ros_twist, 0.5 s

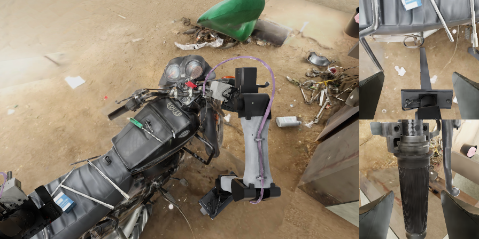R 193 -478 351, 44 -53 -73, 39 -62 68, 61. L 278 300 303, 47 -1 -88, 0 -100 1, 87. Camera -5 4 960, 40 -32 -86, -62 -78 0

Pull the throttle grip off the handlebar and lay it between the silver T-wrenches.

right_twist: {linear: {x: 0.002, y: -0.004, z: -0.005}, angular: {x: 0.00, y: 0.00, z: 0.00}}
right_gripper: {position: 0.060}
left_twist: {linear: {x: 0.000, y: 0.000, z: 0.000}, angular: {x: 0.00, y: 0.00, z: 0.00}}
left_gripper: {position: 0.087}
